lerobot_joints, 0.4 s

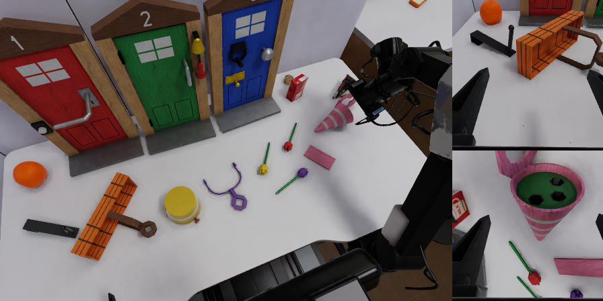R joints -19 119 -92 48 10 58, 389 -437 80, 31 4 -95, -92 -23 -31, 94. L joints 2 0 0 2 1 1, 125 337 107, 100 4 -7, 4 -100 -2, 94. Camera 66 70 677, 46 -16 -88, -34 -94 0
{"right_j1.pos": -19.0, "right_j2.pos": 119.2, "right_j3.pos": -92.0, "right_j4.pos": 47.8, "right_j5.pos": 9.7, "right_j6.pos": 58.0, "right_grip.pos": 100, "left_j1.pos": 1.8, "left_j2.pos": 0.5, "left_j3.pos": 0.2, "left_j4.pos": 2.4, "left_j5.pos": 1.1, "left_j6.pos": 0.9, "left_grip.pos": 100}

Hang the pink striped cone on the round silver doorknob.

{"right_j1.pos": -18.7, "right_j2.pos": 120.4, "right_j3.pos": -88.5, "right_j4.pos": 43.5, "right_j5.pos": 9.6, "right_j6.pos": 58.9, "right_grip.pos": 100, "left_j1.pos": 1.8, "left_j2.pos": 0.5, "left_j3.pos": 0.2, "left_j4.pos": 2.4, "left_j5.pos": 1.1, "left_j6.pos": 0.9, "left_grip.pos": 100}
